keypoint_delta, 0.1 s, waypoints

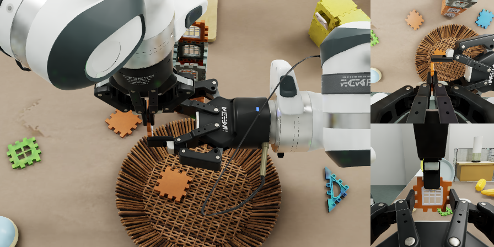R -46 680 397, -100 1 -1, -1 1 100, 54. L -52 654 395, 1 100 0, 100 -1 1, 6. Camera 867, 0 86 51, 100 0 0

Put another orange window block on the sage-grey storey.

R501501500501500481500499517 L498501499494500501505500501
